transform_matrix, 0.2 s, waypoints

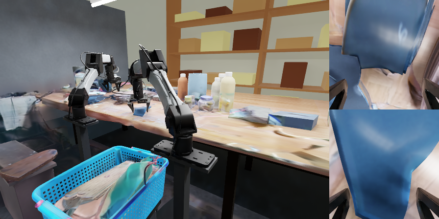R 289 147 22, 20 12 -97, 58 -81 2, 84. L 449 587 84, 15 3 -99, 30 -95 2, 97. Camera -457 -561 316, 78 55 -28, 58 -82 -1
right matrix: 0.787 0.584 0.201 0.289 0.572 -0.812 0.119 0.147 0.233 0.021 -0.972 0.022; gripper: 0.084
left matrix: 0.942 0.300 0.153 0.449 0.298 -0.954 0.032 0.587 0.156 0.016 -0.988 0.084; gripper: 0.097

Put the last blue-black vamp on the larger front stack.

right matrix: 0.783 0.578 0.231 0.293 0.552 -0.816 0.171 0.143 0.287 -0.006 -0.958 0.096; gripper: 0.098
left matrix: 0.933 0.310 0.184 0.450 0.306 -0.951 0.052 0.574 0.190 0.008 -0.982 0.122
